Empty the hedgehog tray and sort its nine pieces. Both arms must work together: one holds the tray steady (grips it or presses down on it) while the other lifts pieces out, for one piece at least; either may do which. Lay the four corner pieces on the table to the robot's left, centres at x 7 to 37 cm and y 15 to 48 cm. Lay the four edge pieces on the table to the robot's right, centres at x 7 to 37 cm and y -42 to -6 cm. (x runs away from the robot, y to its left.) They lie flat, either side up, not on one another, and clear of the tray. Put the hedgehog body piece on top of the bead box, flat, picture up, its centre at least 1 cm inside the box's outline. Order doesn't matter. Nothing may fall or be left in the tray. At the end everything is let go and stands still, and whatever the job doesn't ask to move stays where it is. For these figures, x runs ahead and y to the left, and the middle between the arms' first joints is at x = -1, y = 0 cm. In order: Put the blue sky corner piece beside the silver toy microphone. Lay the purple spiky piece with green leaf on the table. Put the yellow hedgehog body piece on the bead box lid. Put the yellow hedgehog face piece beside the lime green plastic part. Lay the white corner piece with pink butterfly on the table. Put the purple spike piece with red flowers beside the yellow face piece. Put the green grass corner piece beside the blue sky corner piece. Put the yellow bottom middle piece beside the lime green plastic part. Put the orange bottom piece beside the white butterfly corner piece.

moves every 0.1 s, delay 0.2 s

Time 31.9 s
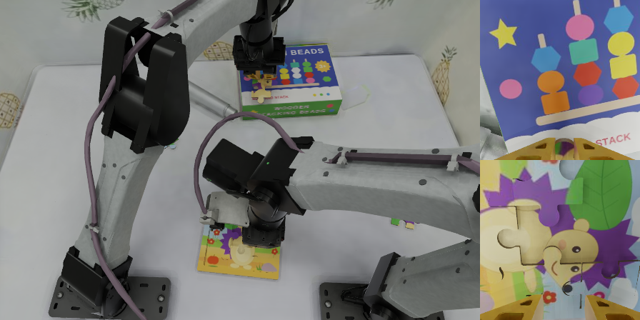C559 R506649303495600506511495599023 L512636385511597520599491488010

R479493503502500505500 L500494513502499498500
R479494503502500505500 L500494513502499498500
R480493502502500504500 L499495512
R483493502502501504500 L498494509
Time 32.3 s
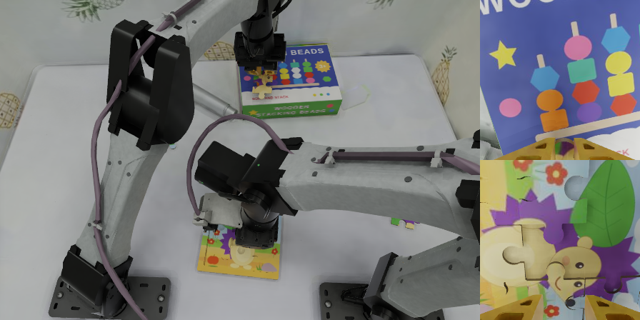C559 R503650303494600506511495599023 L513636389512597521599491487010

R485492503502501504500 L498494507
R487492504502501504500 L498493506
R487492504502500504500 L498493505
R487492504502500503500 L498493505
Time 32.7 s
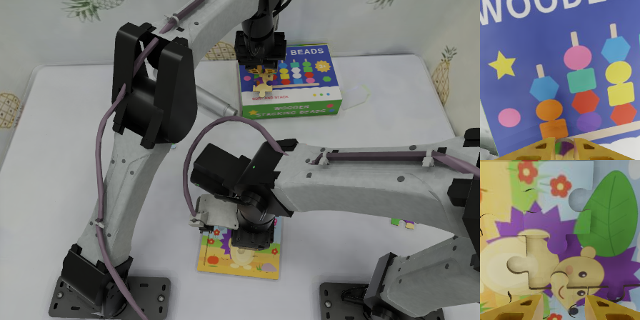C559 R502650302494600506511495599023 L513637390512597522599491487010

R487492504502500503500 L498493505
R490493503502500503500 L498494504
R495497502 L499497502
R498498501
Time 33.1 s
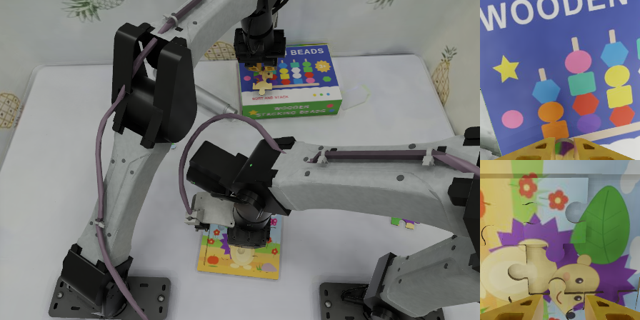C559 R500649303492599506511494599023 L512635391512597523599490488010

R499498500
R499498500
hold
hold
